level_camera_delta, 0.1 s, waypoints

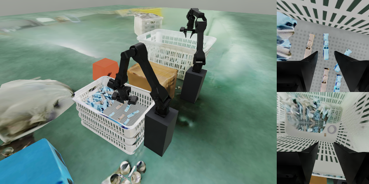R 522 393 1497, 7 98 17, 91 1 -43, 40. L -90 680 775, 12 95 28, 94 -2 -35, 45. Camera 841, 0 59 80, 100 0 0

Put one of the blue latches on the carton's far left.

R500500500501500500499 L503530498500500499499
